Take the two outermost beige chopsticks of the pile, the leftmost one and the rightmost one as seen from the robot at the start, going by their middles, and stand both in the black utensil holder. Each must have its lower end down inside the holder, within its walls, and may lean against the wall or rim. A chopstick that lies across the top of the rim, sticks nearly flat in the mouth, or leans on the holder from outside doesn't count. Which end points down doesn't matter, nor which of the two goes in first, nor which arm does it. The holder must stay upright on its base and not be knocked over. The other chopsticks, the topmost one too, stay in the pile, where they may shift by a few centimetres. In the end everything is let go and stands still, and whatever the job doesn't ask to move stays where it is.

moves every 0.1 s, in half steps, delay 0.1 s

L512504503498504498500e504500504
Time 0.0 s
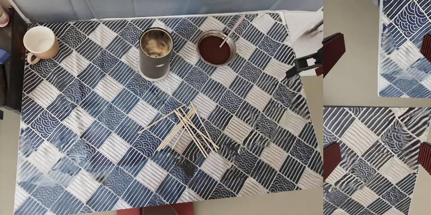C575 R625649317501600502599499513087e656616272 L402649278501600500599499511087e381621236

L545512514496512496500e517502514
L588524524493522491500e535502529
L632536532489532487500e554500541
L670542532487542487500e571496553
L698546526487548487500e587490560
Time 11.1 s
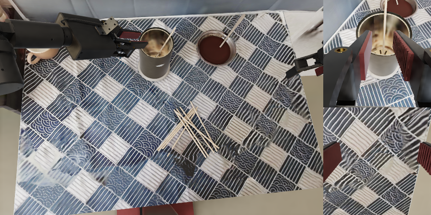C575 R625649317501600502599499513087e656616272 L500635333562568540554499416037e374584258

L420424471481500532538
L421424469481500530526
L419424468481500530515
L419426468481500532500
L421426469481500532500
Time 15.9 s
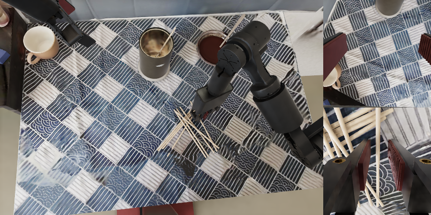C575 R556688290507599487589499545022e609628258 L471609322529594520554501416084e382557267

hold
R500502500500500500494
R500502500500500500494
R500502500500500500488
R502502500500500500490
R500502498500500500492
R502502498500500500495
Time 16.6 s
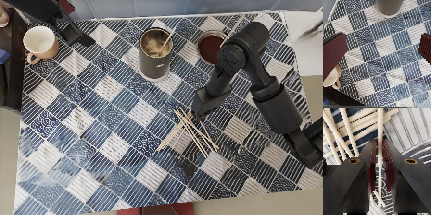C575 R555688289506599487589500545006e609628258 L471609322529594520554501416084e382557267

hold
hold
hold
R500490502508500503504
R500482504516500505500
R499476506517500510500
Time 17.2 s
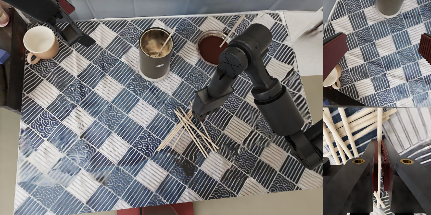C575 R555688289505599491590500545003e611629257 L471609322529594520554501416084e382557267

R500476504519500510500
R501474506521500510500
R499470506523498512500
R499466508529500515500
R499464506533500515500
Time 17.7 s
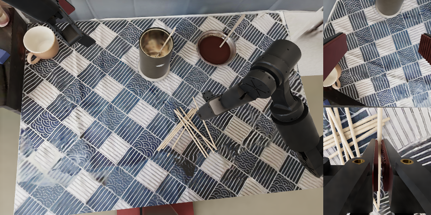C575 R555680291494599513590500544003e622627259 L471609322529594520554501416084e382557267

R499464506533498515500e670354682
R501464508533496515500
R529462517531494509500e603108759
R550460525530500505504e524106675
R540436550528504505500e489192597
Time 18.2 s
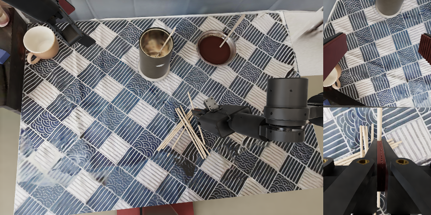C575 R547671291479592534589503546000e640599285 L471609322529594520554501416084e382557267

R517412572528504505500e482284545
R481404579526498504500
R452414562519498508500
R448422562517500510500
R446424563517500510500
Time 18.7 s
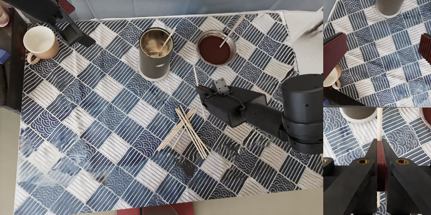C575 R545651307475582552590500544000e637559296 L471609322529594520554501416084e382557267

R444428563517500510500e478462500
R444430565517500510500e476462500
R444430567517500508500
R444432567517500508500
R442434567517500510500
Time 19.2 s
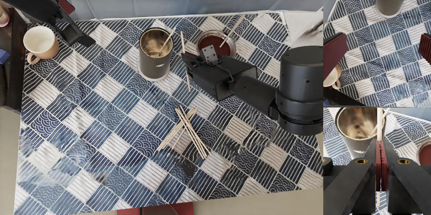C575 R531634324470571564590499544002e631552296 L471609322529594520554501416084e382557267

R442434567517500510504
R442436567517500510500
R442436567517500510500
R441438569517500508500
R441438569517500508500
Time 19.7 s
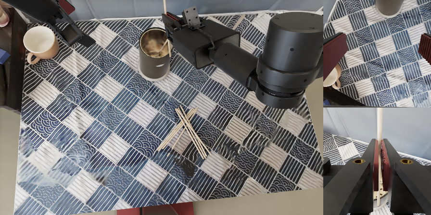C575 R515615344464556575590499544003e625550296 L471609322529594520554501416084e382557267

R464464541510500505500
R489490511
hold
hold
R498526500e496514502
R498586504500502500500e486546501
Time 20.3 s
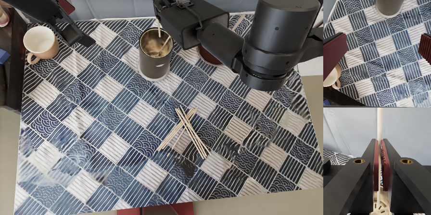C575 R511611349463551577590500543003e622552296 L471609321529594520554501416084e382557267

R500654498e476584500
R500690480e472604493
R499680466500496498500e475600490
R497624466e485570489
R500554482e495532493
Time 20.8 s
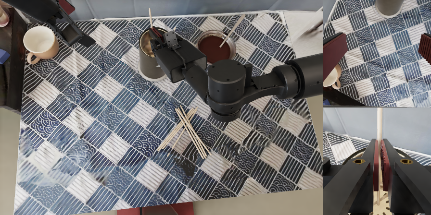C575 R511650345463551577590500544003e617569295 L471609321529594520554501416084e382557267

R499512494
hold
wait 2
R500500500500498500516
R500500500500498500516
R500500500500500500513
